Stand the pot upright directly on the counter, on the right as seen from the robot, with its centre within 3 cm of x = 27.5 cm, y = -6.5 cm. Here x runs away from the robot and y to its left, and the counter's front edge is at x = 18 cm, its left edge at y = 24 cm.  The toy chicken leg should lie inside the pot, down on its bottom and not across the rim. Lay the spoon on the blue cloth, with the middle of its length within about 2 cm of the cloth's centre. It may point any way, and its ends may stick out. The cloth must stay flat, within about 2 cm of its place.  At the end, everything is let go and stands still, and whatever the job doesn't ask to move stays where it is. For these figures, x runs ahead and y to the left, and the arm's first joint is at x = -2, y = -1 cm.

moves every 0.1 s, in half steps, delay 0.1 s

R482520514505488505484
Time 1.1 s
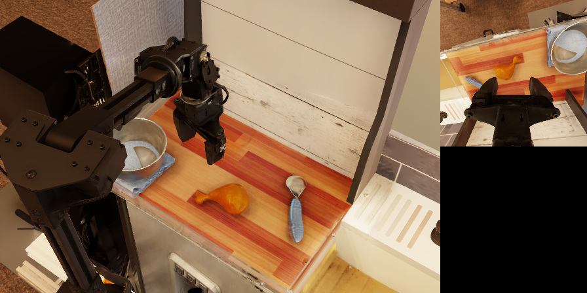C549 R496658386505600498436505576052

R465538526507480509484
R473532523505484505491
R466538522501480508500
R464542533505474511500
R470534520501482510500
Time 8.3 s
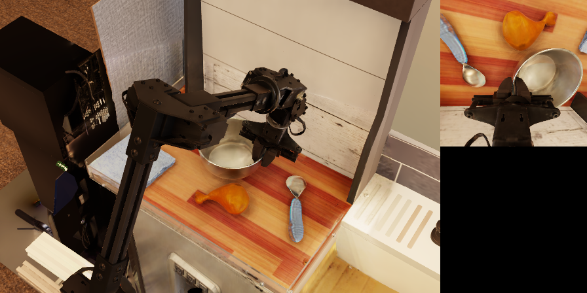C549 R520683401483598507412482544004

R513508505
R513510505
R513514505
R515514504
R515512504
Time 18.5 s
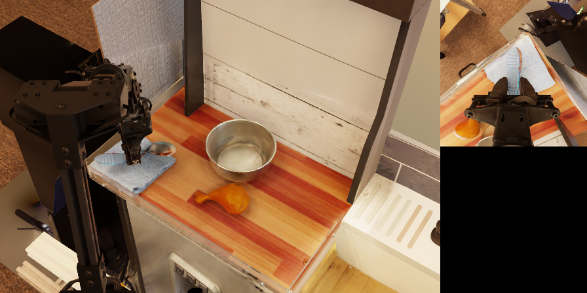C549 R467683403499600498475502597019

R483520508502506500490
R488522503502506500490
R490520503502506500490
R490522501500506500490
R490524499500506500490
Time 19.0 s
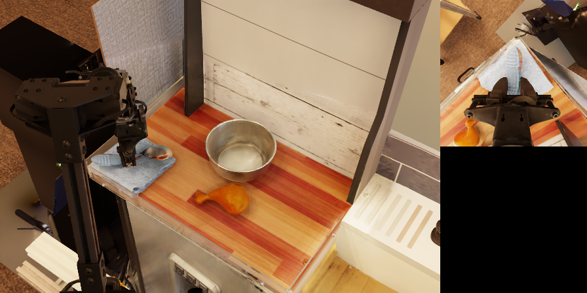C549 R465686405499600499482500598019

R490520497
R492512497500500500514
R492508499500500500511
R492508499500500500508
R492508499
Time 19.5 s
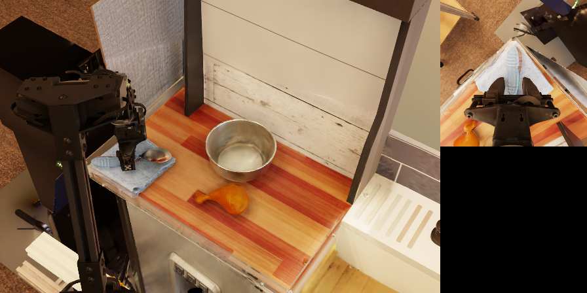C549 R465687405499600500484500599029

R494508497
R494506499
R496504500
hold
hold
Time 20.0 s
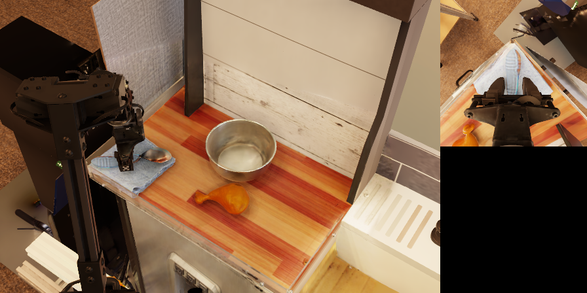C549 R464688405499600501484499599029

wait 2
R527472511496494498500
R555444524494486499500
R570448528492482499500
R582466526494484497500
R579476523492484497500
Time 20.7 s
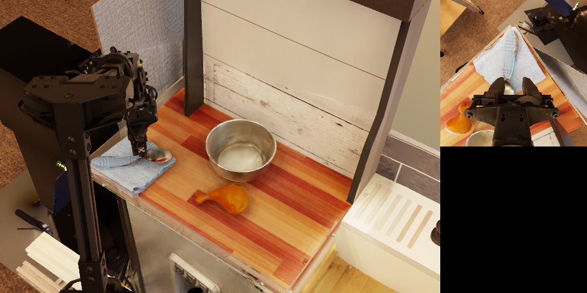C549 R471681409500600496473503596029

R577486519490484497507
R579486521490482497507
R579484521490482497500
R577488519491484495500
R566490514493488495500
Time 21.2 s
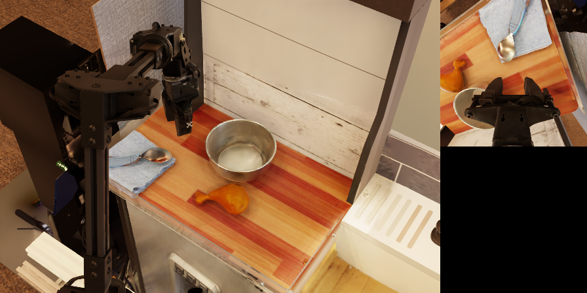C549 R487677416503599490456510589035

R553492508492490497500
R547494506492490499500
R539496505494494499500
R534500500496498498500
R528504499496496498500
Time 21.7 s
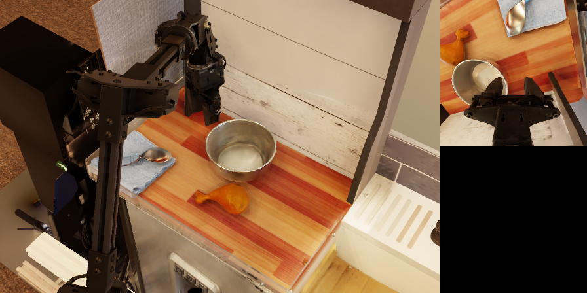C549 R497676419507599487448515584035

R526504497
R524502497
R524502497496498500500
R524504497
R522502495496498498500
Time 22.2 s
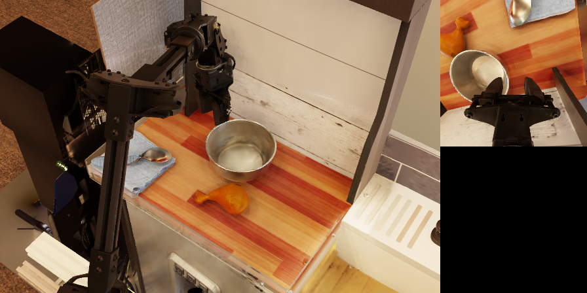C549 R501677420508599486446516583035

R517500494
R511498495
R509496495
R509494493
R509496493
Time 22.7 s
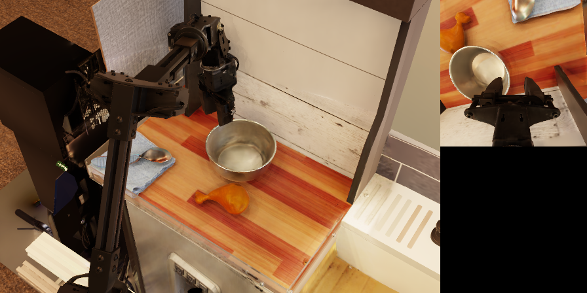C549 R502678421508599486445516582035

R511496493
R507496495
R506498497
hold
hold
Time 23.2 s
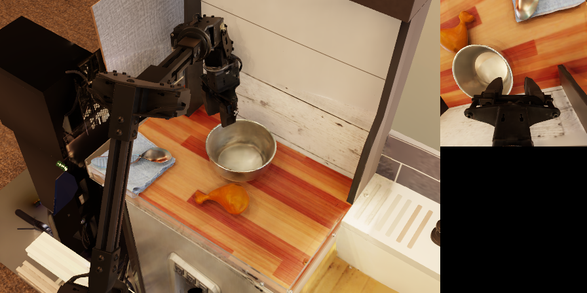C549 R503678420508598485445517582035

hold
R501522494
R503546490
R503538492
R501532490
R501530494
R501524494
R501520494
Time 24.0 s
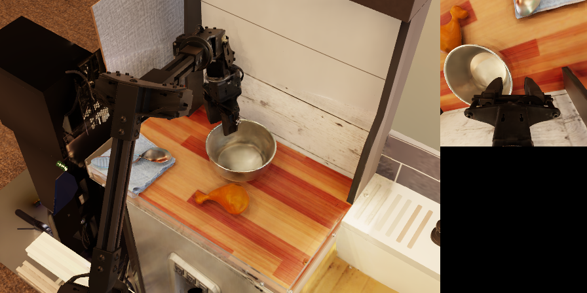C549 R504683419509599486445517582035

R500512496500502500464
R498508498502502500464
R500510498500500500478
R500508498
R498506498
